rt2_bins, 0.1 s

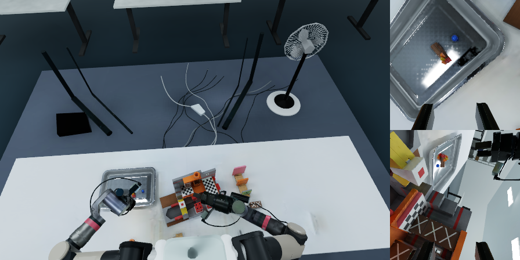R 326 -38 202, 43 87 -24, -17 34 92, 42. L 346 344 169, 35 0 -94, -66 -71 -25, 46. Camera -96 -14 1426, 57 -3 -82, -8 -100 -2

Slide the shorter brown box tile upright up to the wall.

0 122 111 118 95 108 158 37 128 128 128 128 128 128 10
